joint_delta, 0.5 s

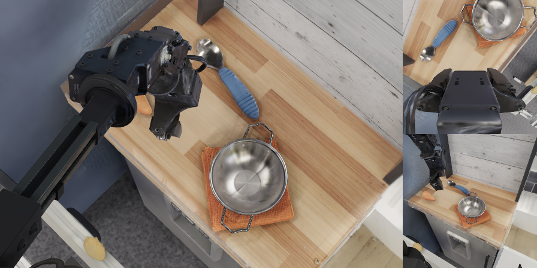R joints 22 -7 34 -6 54 82, 242 92 119, 16 -3 -99, -83 -54 -12, 51. Camera 75 -113 763, 24 23 -94, 70 -71 0

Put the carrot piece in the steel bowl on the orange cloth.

R608617436518503761500
